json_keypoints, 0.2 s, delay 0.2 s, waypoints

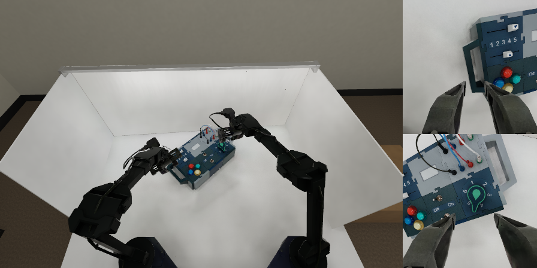R 496 -57 179, 20 25 -95, 35 -92 -17, 60. L 355 213 156, 23 -9 -97, 52 -83 20, 29. Camera -93 47 962, 63 2 -78, 0 -100 -3
{"right": {"points": [472.2, -86.9, 292.6, 482.4, -20.0, 185.7, 510.3, -94.0, 172.2]}, "left": {"points": [327.4, 224.0, 272.5, 367.8, 192.7, 161.1, 342.4, 233.7, 151.3]}}

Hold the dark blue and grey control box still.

{"right": {"points": [488.6, -64.9, 295.4, 499.0, -10.1, 181.9, 523.9, -86.0, 175.8]}, "left": {"points": [349.3, 212.6, 264.5, 375.4, 188.4, 147.4, 346.5, 226.2, 142.9]}}
